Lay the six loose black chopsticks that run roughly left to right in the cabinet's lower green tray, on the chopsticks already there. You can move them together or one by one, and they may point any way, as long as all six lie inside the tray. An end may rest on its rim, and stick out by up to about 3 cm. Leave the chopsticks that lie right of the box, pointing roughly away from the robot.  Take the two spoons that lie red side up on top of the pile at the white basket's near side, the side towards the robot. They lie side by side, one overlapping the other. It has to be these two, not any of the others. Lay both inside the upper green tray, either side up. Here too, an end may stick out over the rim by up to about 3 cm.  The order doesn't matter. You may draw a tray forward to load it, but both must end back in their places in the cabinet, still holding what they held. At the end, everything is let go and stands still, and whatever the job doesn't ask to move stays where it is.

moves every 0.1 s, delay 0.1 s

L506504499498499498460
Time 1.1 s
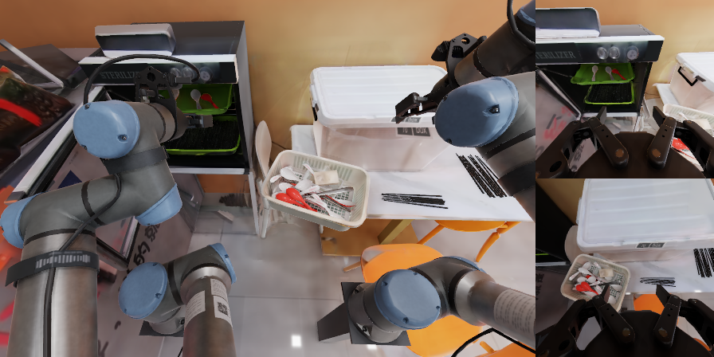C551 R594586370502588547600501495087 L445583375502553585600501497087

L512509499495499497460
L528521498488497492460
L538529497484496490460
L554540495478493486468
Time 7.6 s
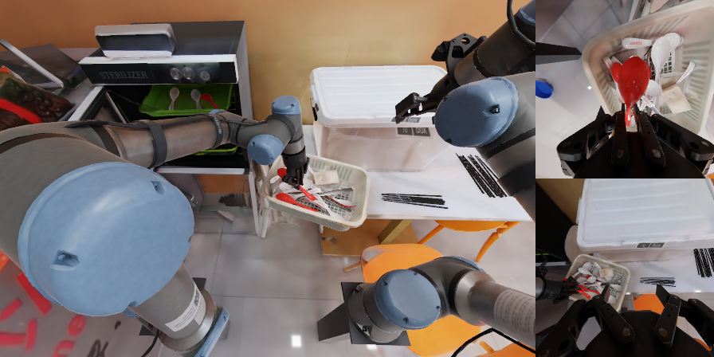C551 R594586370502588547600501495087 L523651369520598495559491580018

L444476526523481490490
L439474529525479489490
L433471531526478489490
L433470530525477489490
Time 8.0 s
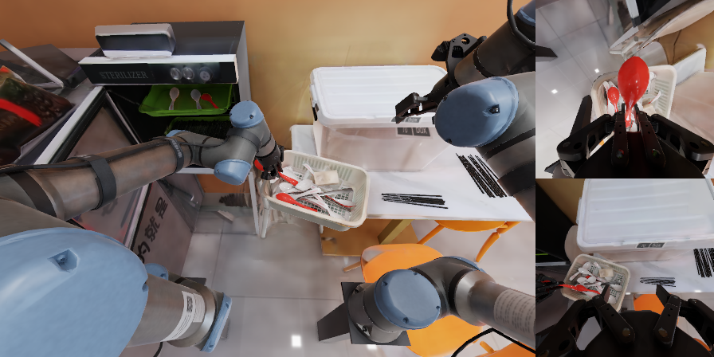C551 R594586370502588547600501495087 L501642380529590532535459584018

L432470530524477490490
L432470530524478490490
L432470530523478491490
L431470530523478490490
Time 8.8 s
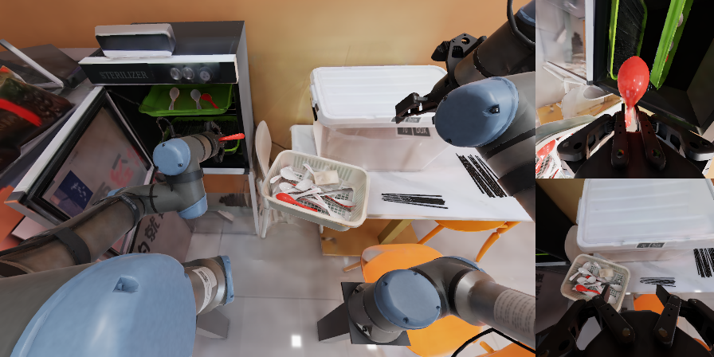C551 R594586370502588547600501495087 L451618402512547588479415548018

L435472529521480490490
L436473529521481490490
L439475530520483490490
L441474531521485490490
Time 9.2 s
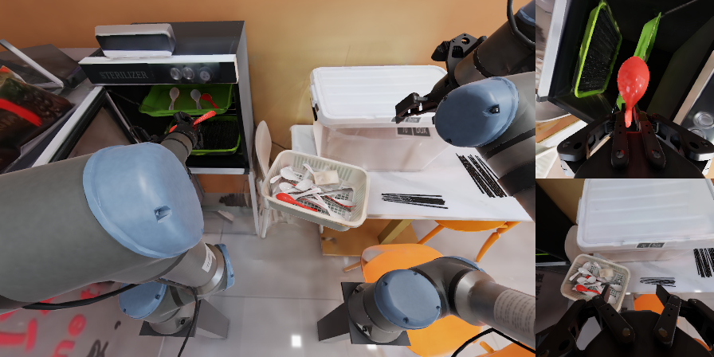C551 R594586370502588547600501495087 L428607412493521598460410516018

L452480539519490490490
L462484547518494491490
L481493556510497494490
L493498558505499497490
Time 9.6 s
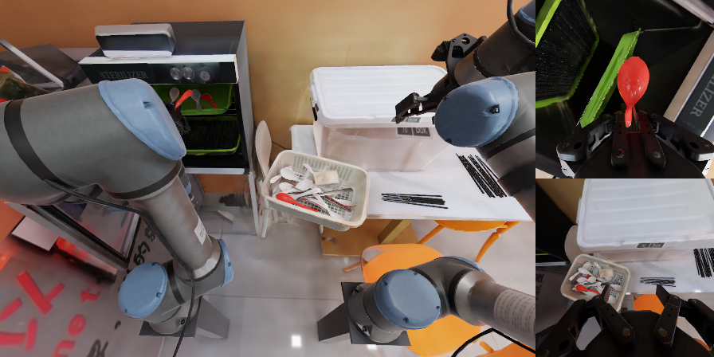C551 R594586370502588547600501495087 L413600428484500599450414492018

L503502559499500498490
L502503558499500497490
L503503553497500492490
L502504549496500488490
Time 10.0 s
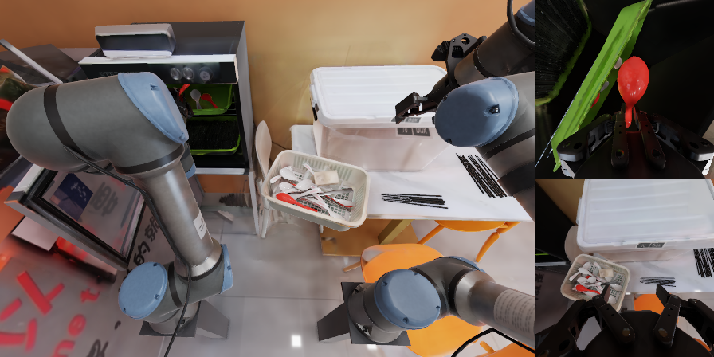C551 R594586370502588547600501495087 L413601449483501599447416492018

L503506543494499486490
L502509540493499487490
L502515530492499489490
L501519523491499491490
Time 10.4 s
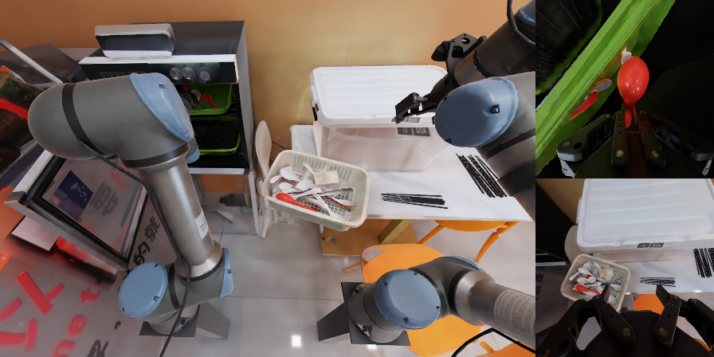C551 R594586370502588547600501495087 L414603464484512598434425498018

L502521516491499494490
L501521514491499495490
L501519511492500496490
L501517510492500496490
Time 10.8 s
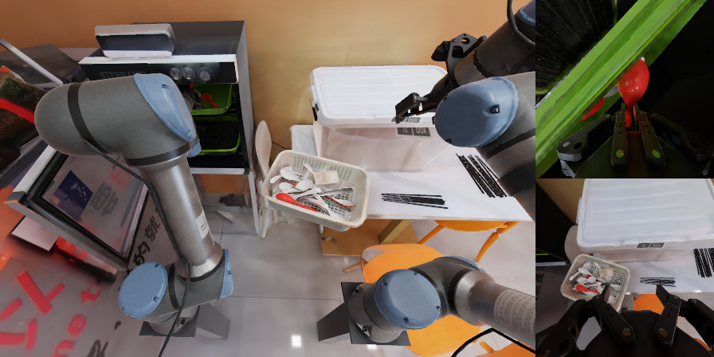C551 R594586370502588547600501495087 L414610469483523596429430505018

L502510506495500498490
L502505502
hold
hold
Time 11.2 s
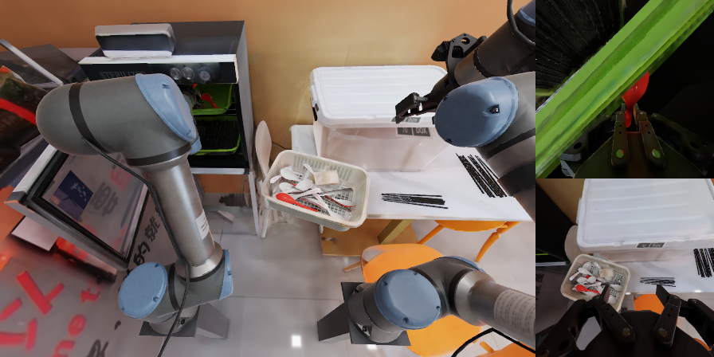C551 R594586370502588547600501495087 L414612470484528595428431508018

hold
hold
L500501500500500500516
L500501500500500500516
L500501500500500500516
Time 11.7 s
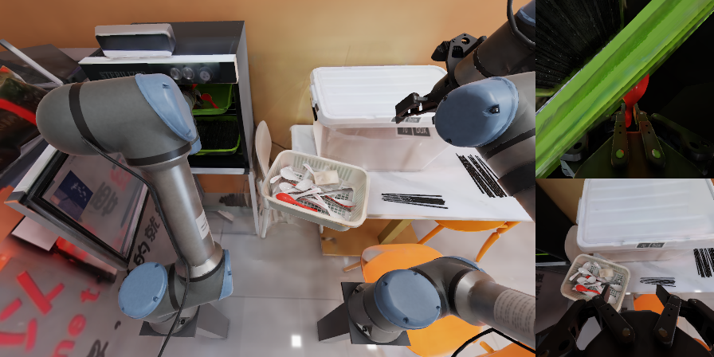C551 R594586370502588547600501495087 L414612470484528595428431508024

L500501500500500500509
L500495496503500501500
L500488492506501503500
L499479485511501506500
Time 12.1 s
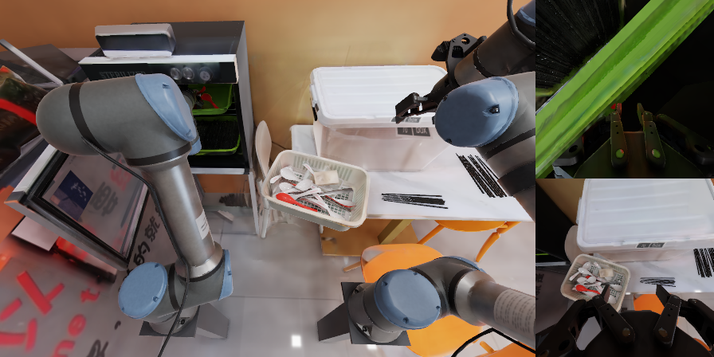C551 R594586370502588547600501495087 L415610469484524596429430506033

L498472480514501508500
L498475463513501513500
L498482450511502517500
L497491435507501517500
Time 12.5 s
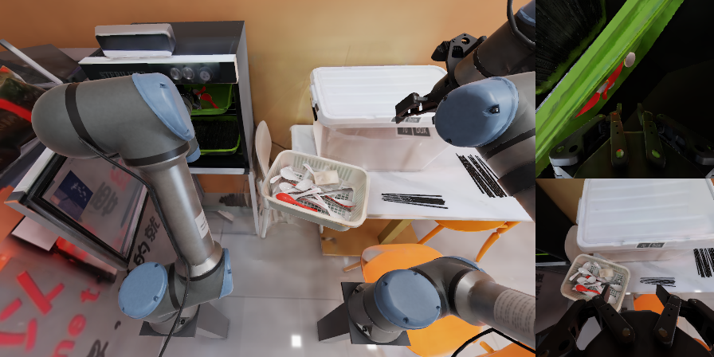C551 R594586370502588547600501495087 L414602457483507598440420496033

L497495430506501514500
L498498425502500508500
L499499424501500504500
L513504432493502503500
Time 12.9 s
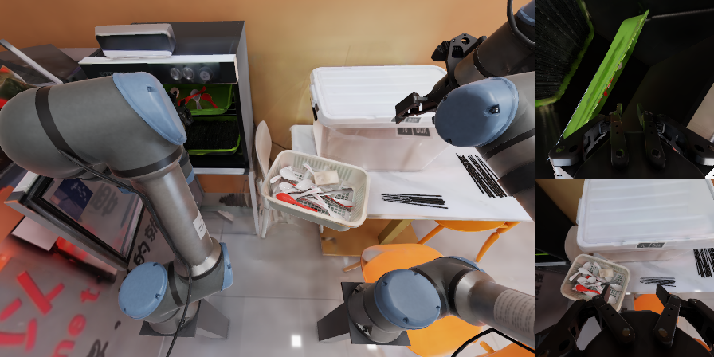C551 R594586370502588547600501495087 L414601431484501599450414492033

L526510441486503506500
L548517453479507509500
L560522459477509510500
L569525465476511510500
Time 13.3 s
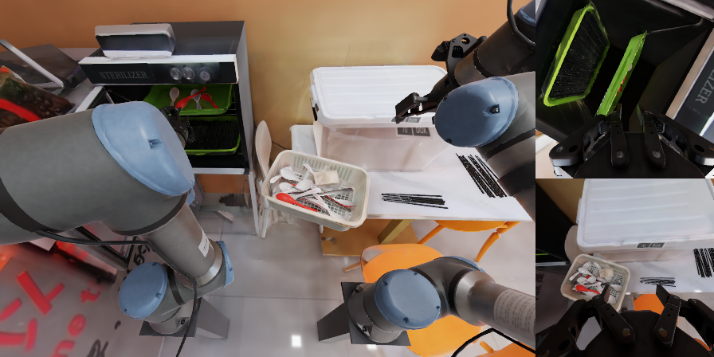C551 R594586370502588547600501495087 L428607412490521597458411515033

L570526467476512510500
L570527469476512510500
L570526470477513509500
L570526471477512509500
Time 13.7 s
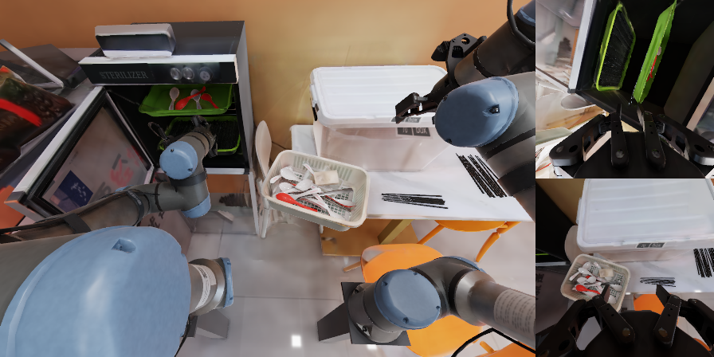C551 R594586370502588547600501495087 L454617400500550587474416548033

L570526470476512509500
L570527470475512509500
L570529470474512509500
L570530471474512509500
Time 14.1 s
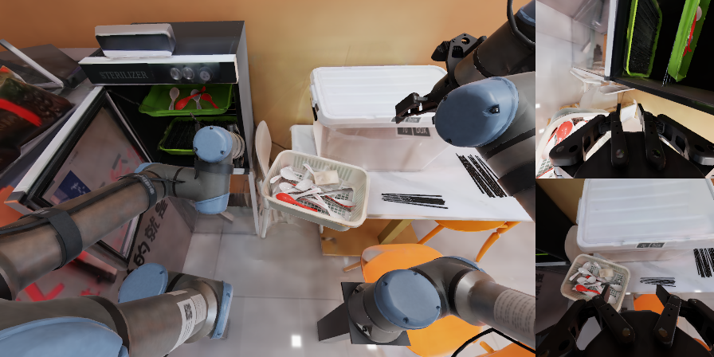C551 R594586370502588547600501495087 L479628390505574567492434574033

L569530471473511510500
L568530471472511510500
L568530471471511510500
L566532472472511510500
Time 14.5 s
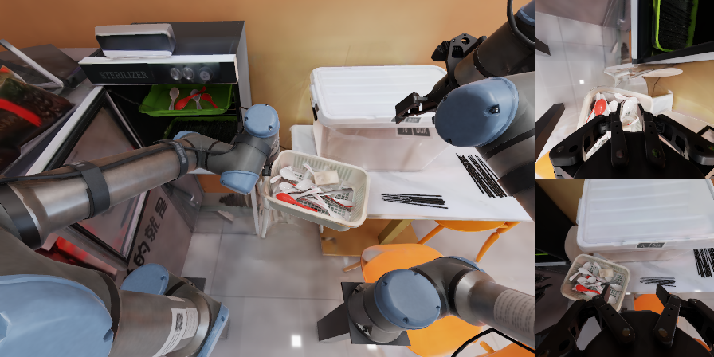C551 R594586370502588547600501495087 L504639379502593536510464593033

L563534473473510510500
L556539476475509509500
L551541477477508508500
L535544483483506506500
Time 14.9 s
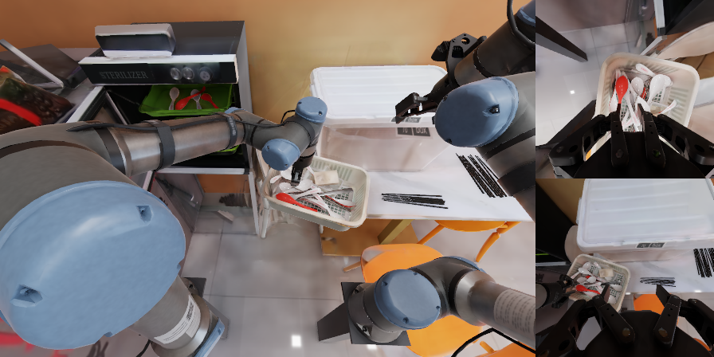C551 R594586370502588547600501495087 L525652370493600504524497597033

L524544487488505504500
L509535493494503502500
L505524497
L500511500
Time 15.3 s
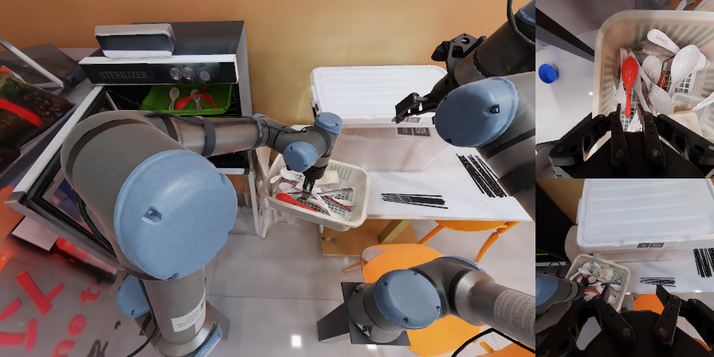C551 R594586370502588547600501495087 L531665366489599494528509595033

L499505500
hold
hold
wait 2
L499506500500500500487
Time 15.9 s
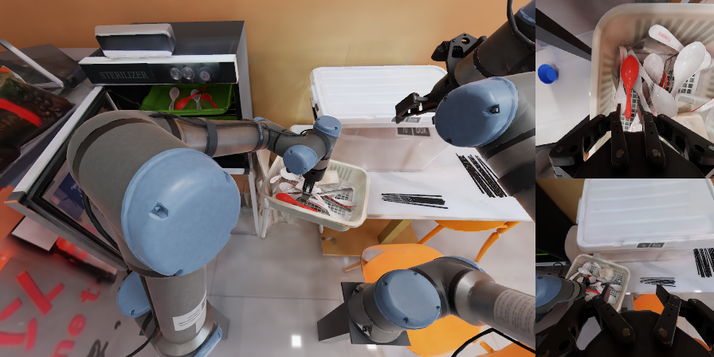C551 R594586370502588547600501495087 L531667366489599494529509595033

L498512499500500500487
L497523499500500500487
L497529499
L497528499
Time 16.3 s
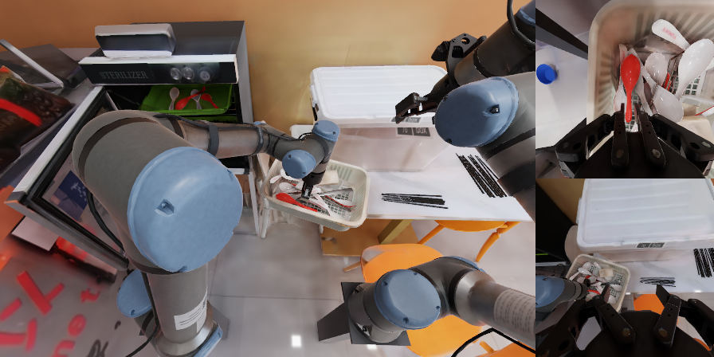C551 R594586370502588547600501495087 L530673366489599494529509595020

L498523499
L498516499
L498513499
L499507500
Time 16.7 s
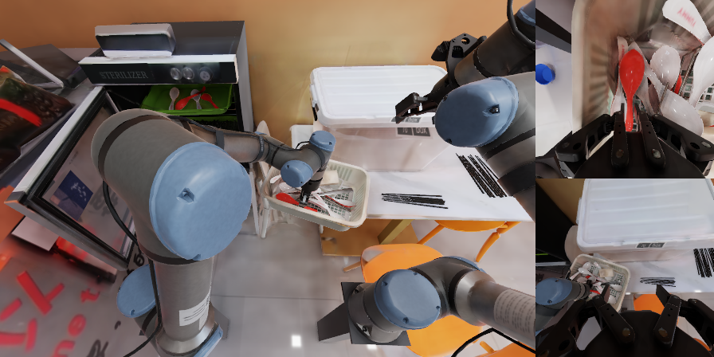C551 R594586370502588547600501495087 L530680365489599494529509595020

L500503500
hold
hold
hold
L500500501500501500480
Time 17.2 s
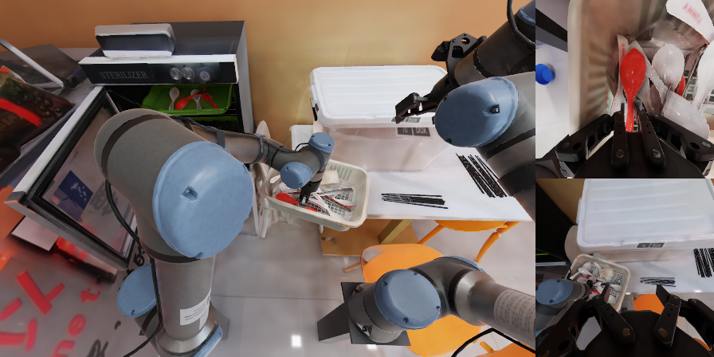C551 R594586370502588547600501495087 L529680365489599494529509595020

L500501500500501500480
L500501500500501500480
L500501500500500500486
L498493500500500500486
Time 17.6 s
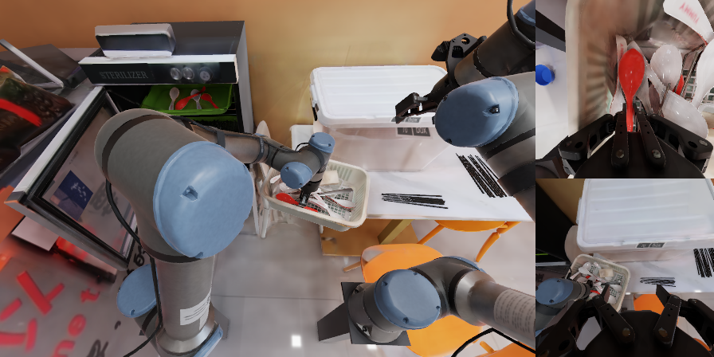C551 R594586370502588547600501495087 L529680365489599494529509595013

L496486501500500500486
L489465503
L485451506
L482443506
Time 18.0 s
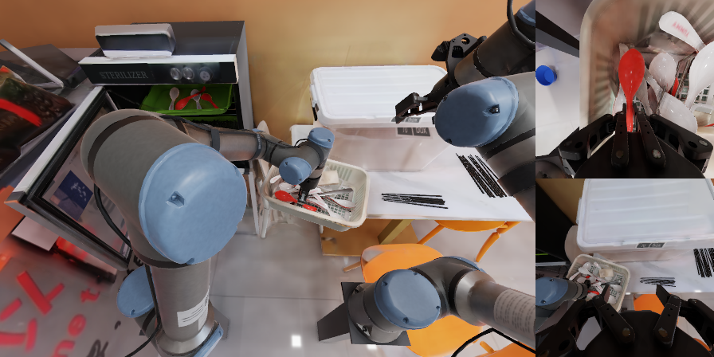C551 R594586370502588547600501495087 L526671366489599494529509595013

L483448505
L487462504
L492474503
L497489502
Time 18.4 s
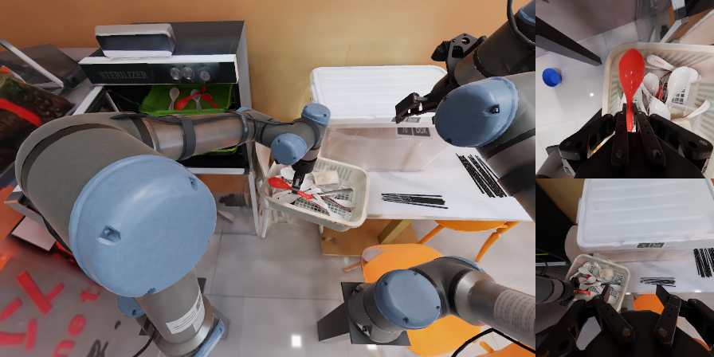C551 R594586370502588547600501495087 L521656367489599494529509595013

L499494501
hold
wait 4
L495497503503499499490
L489494506506498498490
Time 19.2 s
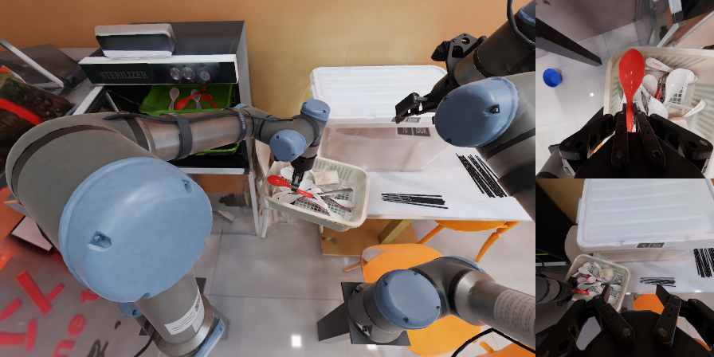C551 R594586370502588547600501495087 L521654368489599495529508595013

L474485514515496495490
L464479520521494493490
L450470527528492491490
L445467530530491490490
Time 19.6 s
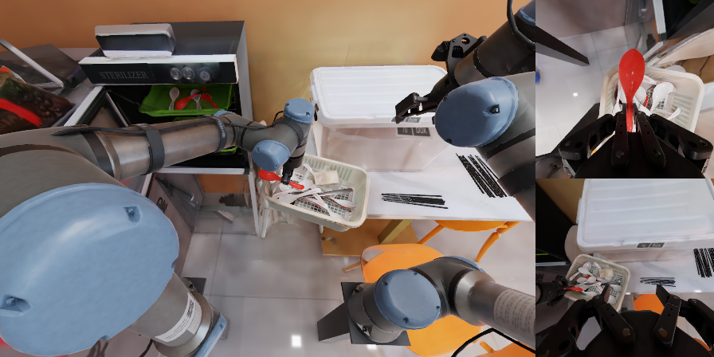C551 R594586370502588547600501495087 L509647374497598518522483596013

L440463532531490489490
L440462533531490489490
L439462533531490490490
L439462533530490490490
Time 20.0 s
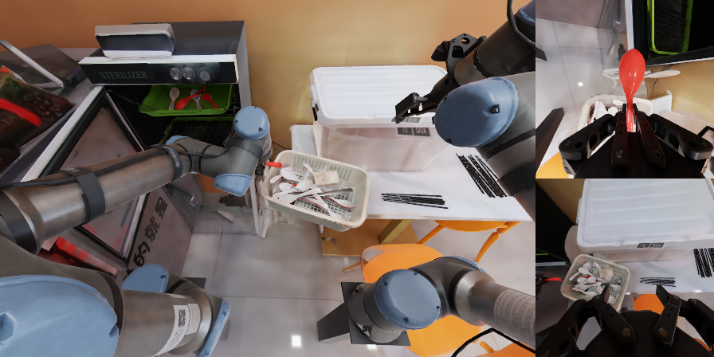C551 R594586370502588547600501495087 L487633387505583555506444583013

L440462533529490490490
L440461533529490490490
L441462532528491490490
L441463532528491490490
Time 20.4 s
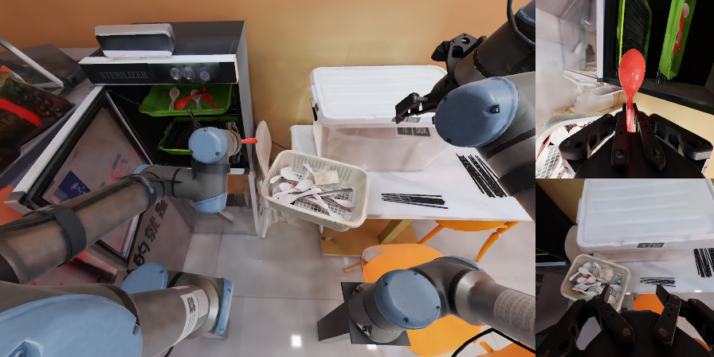C551 R594586370502588547600501495087 L465619399505556583488418556013

L442464533527491490490
L443465533527490490490
L446467535526491490490
L448469536526492490490
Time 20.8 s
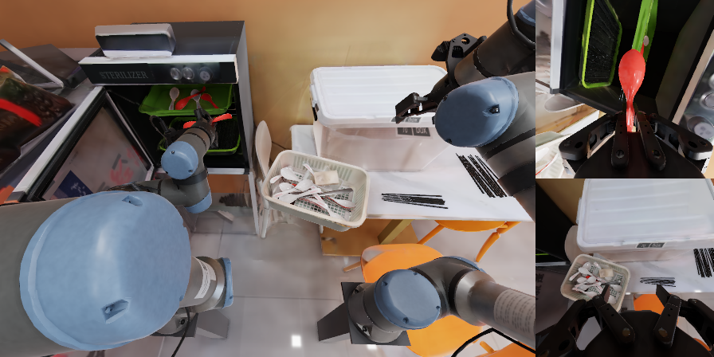C551 R594586370502588547600501495087 L444605411499524597472407523013

L460479545522494491490
L469486551518496491490
L487499558510498494490
L495506558504499496490
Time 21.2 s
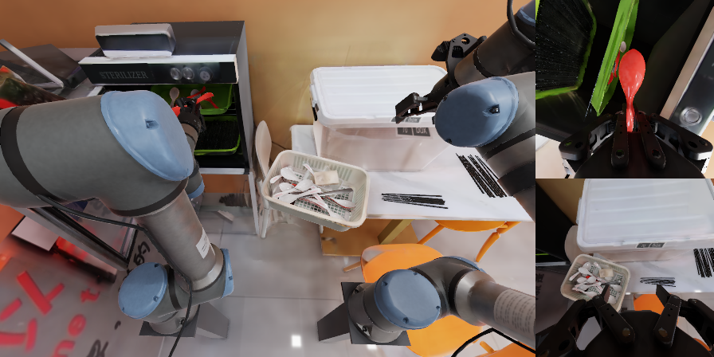C551 R594586370502588547600501495087 L432598428494500600462408498013

L503511557499500496490
L502512555498500493490
L502511544495500489490
L502510535492499485490
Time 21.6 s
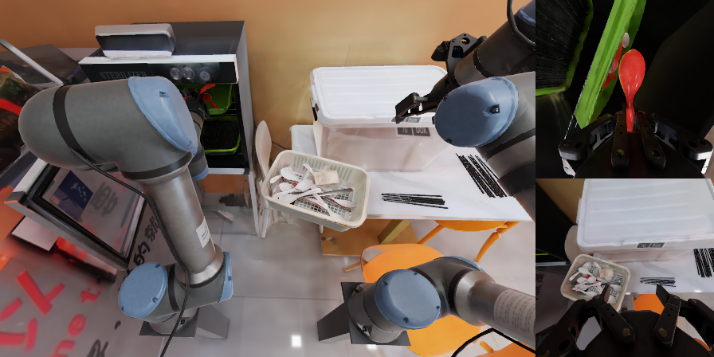C551 R594586370502588547600501495087 L432602448494502600455411499013

L501508522490499484490
L502505517490499485490
L501505509491499489490
L502505506491499491490
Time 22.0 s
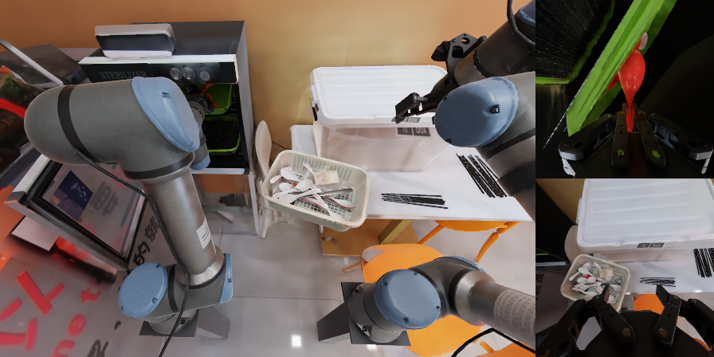C551 R594586370502588547600501495087 L433605455494516598439421509013

L501505504492498494490
L501505504492499494490
L501505503492499494490
L501505502492499494490
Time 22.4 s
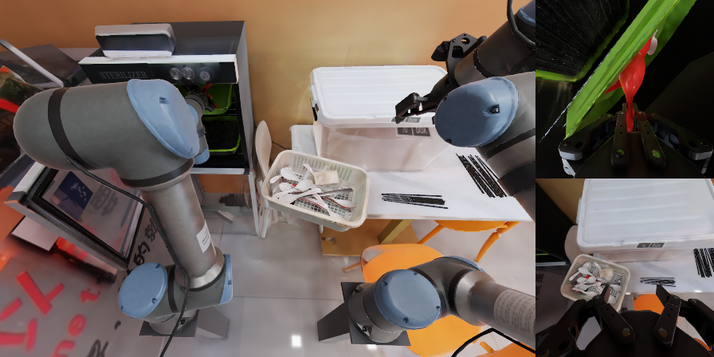C551 R594586370502588547600501495087 L433607456494527596433427516013

L501504502493498495490
L501504502495499495490
L501502502497500497490
hold
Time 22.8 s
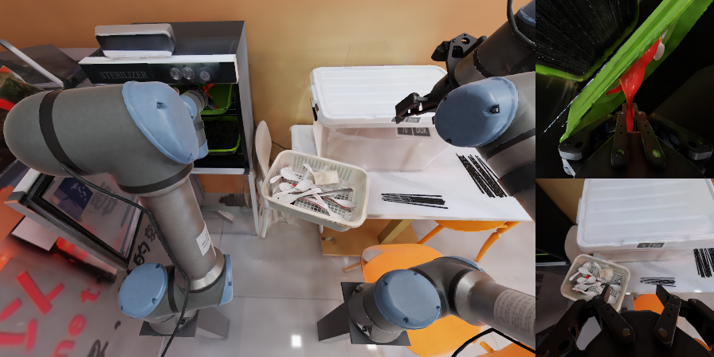C551 R594586370502588547600501495087 L433608457495534594429433520013

hold
hold
hold
R504505500499502502492 L501501500500500500518
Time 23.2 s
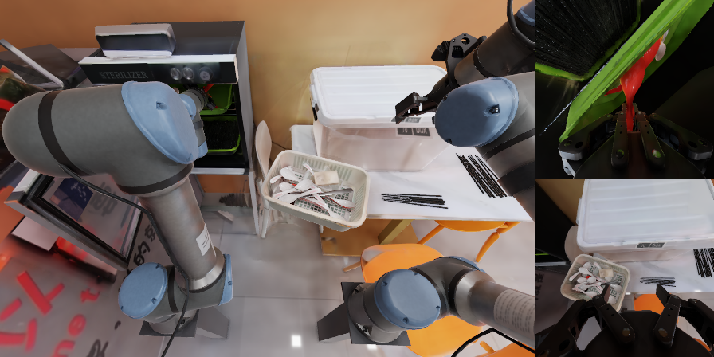C551 R594586370502588547600501495087 L433608457495534594429433521013

R507509500497505503492 L501501500500500500518
R517523501493512507492 L500500500500500500518
R523532501491516510500 L500501500500500500510
R533544501488522514500 L500499499502500502500
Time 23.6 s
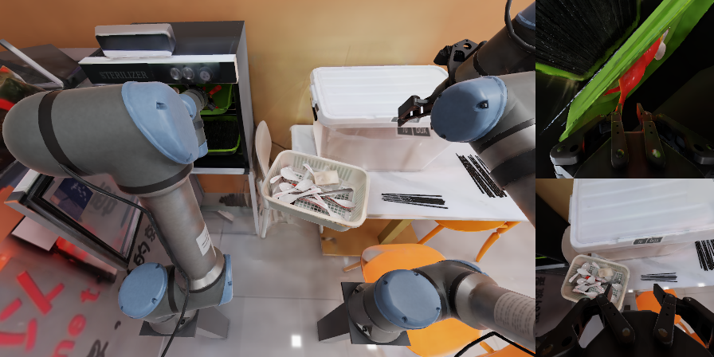C551 R599593370500592540598507483079 L433608457495534594429433520031

R536548501487524516500 L500497498505501504500
R539552501485527517500 L500495496509501507500
R539552501485527517500 L500494496511502508500
R539552502485527517500 L499493494512502510500
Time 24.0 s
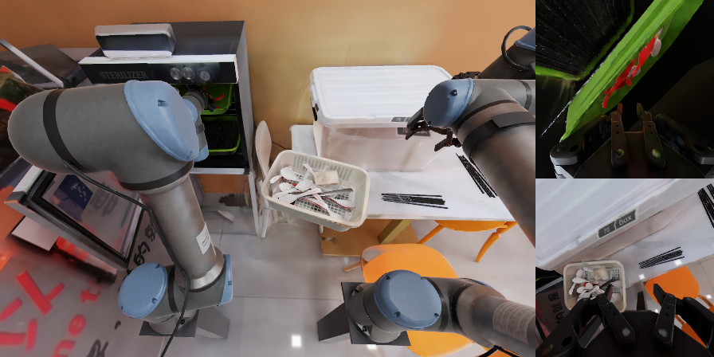C551 R613610371491596525585520451079 L433606456494524597434426514031

R539552502485526517500 L500493492513503512500
R539551503485526517500 L499494484513502516500
R539551502485526517500 L499494478513502519500
R540552503485527517500 L498493463510501517500
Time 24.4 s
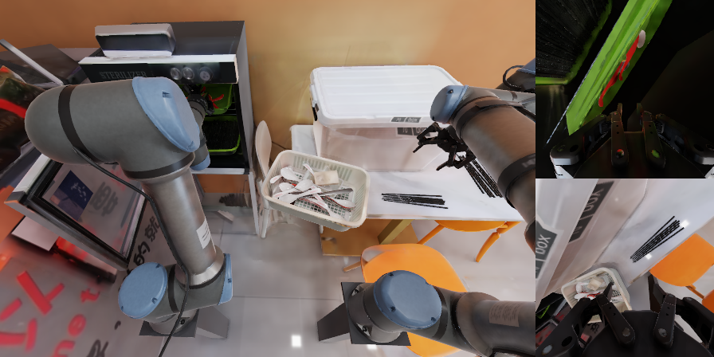C551 R627629372476596512558524422079 L433603451494507600450414503031

R540552503486527517500 L498491453507501514500
R539552504486526517500 L498489437503500508500
R539552504486526517500 L498486429500500505500
R537550505486525516500 L497483430492496500500
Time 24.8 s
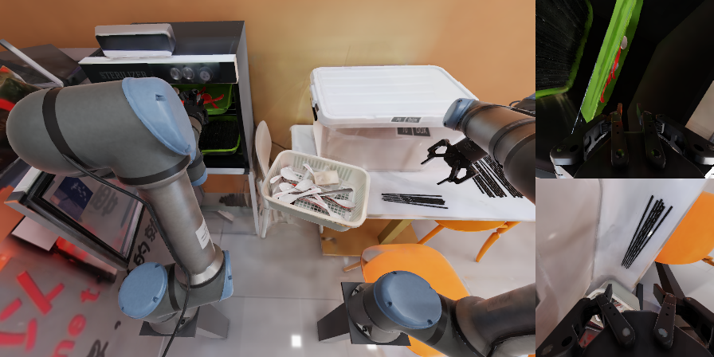C551 R641648373459591505525517405079 L432599431494501600461408498031

R536548505487524515500 L496481437486493497500
R531541504489520513500 L495473440480489493500
R527536503491518512500 L495468438479488491500
R518524502494512508500 L496466445482489491500
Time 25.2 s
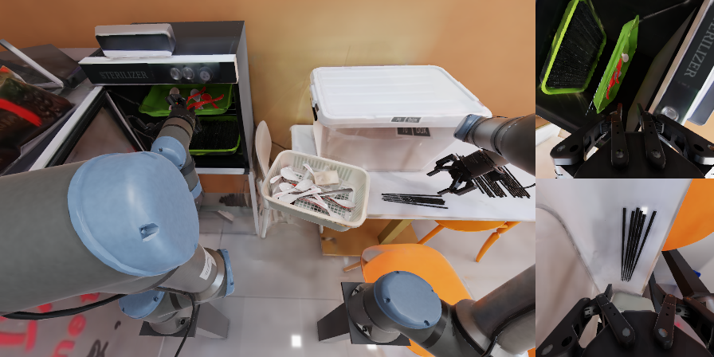C551 R653664374445583506496504400079 L431591408484523596454412513031

R512517502496508506500 L496470452486490493500
R505507501498503502500 L497480469492494496500
R503504500 L498486480495496498500
R500500500 L499494492
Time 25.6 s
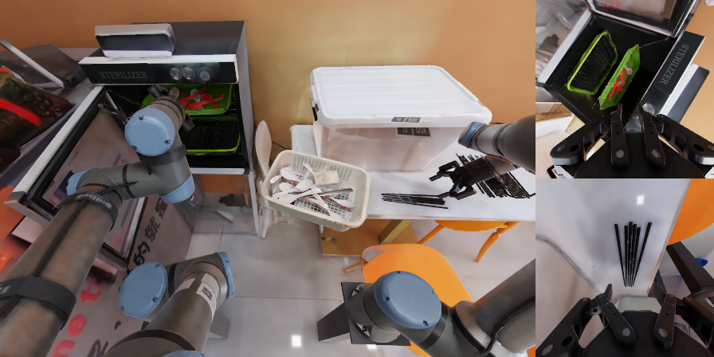C551 R656668375442581506489500401079 L430583395478537590447418520031

L500496496
L500500500
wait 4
R502506500500500503500
R504513500500500505500
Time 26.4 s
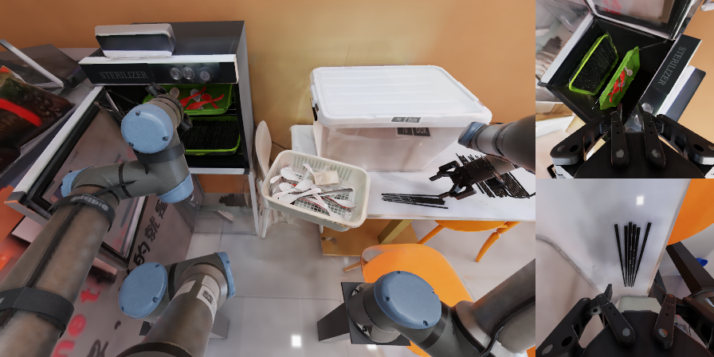C551 R656668375441581507489500401079 L429582394477537590447418520031

R508528499501501510500
R510538499502501513500
R509538499501501511500
R505531499501500507500
